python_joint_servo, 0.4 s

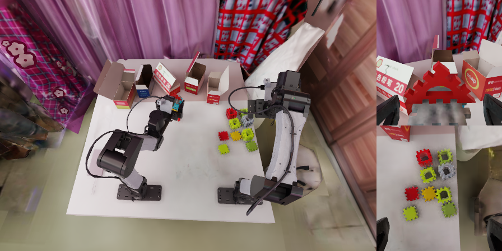R joints -12 78 98 -84 -5 -11, 278 -272 294, 44 1 -90, 2 -100 0, 98. L joints -19 92 27 62 1 0, 406 87 171, 94 -34 -4, -34 -94 0, 85. Camera -140 3 944, 47 1 -88, 4 -100 0
right.servo_j([-0.206, 1.362, 1.703, -1.462, -0.093, -0.200])
right.gripper.move(0.098)
left.servo_j([-0.336, 1.607, 0.478, 1.080, 0.014, 0.002])
left.gripper.move(0.085)

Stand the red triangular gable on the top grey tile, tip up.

left.servo_j([-0.335, 1.476, 0.474, 0.953, 0.016, 0.003])
